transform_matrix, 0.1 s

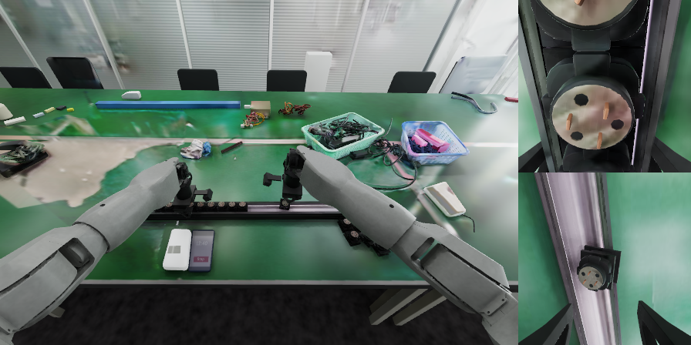R 709 -64 113, 21 2 -98, 97 -11 20, 53. L 704 336 29, 0 0 -100, -100 0 0, 65. Base. Camera 157 59 717, 75 -1 -66, -1 -100 1
right matrix: 0.101 0.973 0.206 0.709 0.994 -0.108 0.022 -0.064 0.044 0.203 -0.978 0.113; gripper: 0.053
left matrix: -0.001 -1.000 -0.004 0.704 -1.000 0.001 -0.003 0.336 0.003 0.004 -1.000 0.029; gripper: 0.065
base: 0.000 0.000 0.000

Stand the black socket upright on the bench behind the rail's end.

right matrix: 0.116 0.966 0.232 0.703 0.992 -0.124 0.020 -0.059 0.048 0.228 -0.972 0.112; gripper: 0.054
left matrix: -0.001 -1.000 -0.002 0.704 -1.000 0.001 -0.002 0.336 0.002 0.002 -1.000 0.029; gripper: 0.059
